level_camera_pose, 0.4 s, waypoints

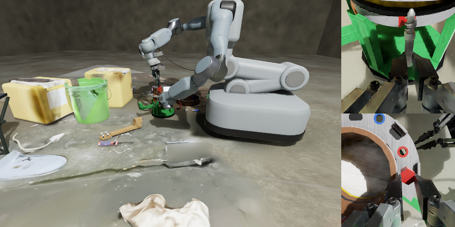R -88 337 1302, 25 97 -9, -23 -3 -97, 15. L -47 479 1262, -11 47 87, 99 -1 13, 7. Camera 603, 0 40 92, 100 0 0
R478584576525597491477497403015 L488620566489547587599499513007

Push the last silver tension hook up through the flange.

R478584576525597491477497403000 L488619569489547587599499513000
